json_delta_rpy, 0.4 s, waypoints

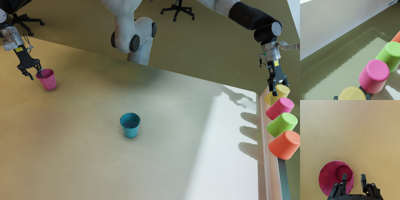R 467 -230 85, 23 46 -85, 76 -64 -14, 31. L 189 825 122, 50 51 -70, 71 -70 0, 61. Camera 919 454 619, -67 -19 -72, -33 94 5

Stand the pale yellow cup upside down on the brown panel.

{"right": {"position": {"x": 0.1, "y": -0.1, "z": -2.1}, "rotation": {"roll": -0.1, "pitch": 0.0, "yaw": 0.0}, "grip": 0.42}, "left": {"position": {"x": 0.8, "y": 0.3, "z": -1.7}, "rotation": {"roll": 0.0, "pitch": 0.1, "yaw": -0.1}, "grip": 0.75}}
